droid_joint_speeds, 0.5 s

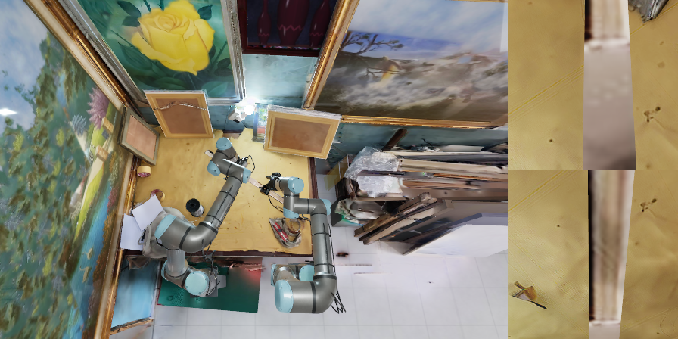R joints 85 -101 111 -120 -62 -52, 500 -84 324, 34 45 -83, -79 61 0, 70. L joints 63 -66 74 -95 -110 -79, 593 38 233, -21 -27 -94, -79 61 0, 31. Camera -1 -1 1759, 38 -2 -93, -5 -100 0

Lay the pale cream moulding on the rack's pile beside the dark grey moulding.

[0.17, 0.29, 0.11, -0.50, -0.04, 0.19, 0.19, 0.00, 0.00, 0.00, 0.00, 0.00, 0.00, 1.00]
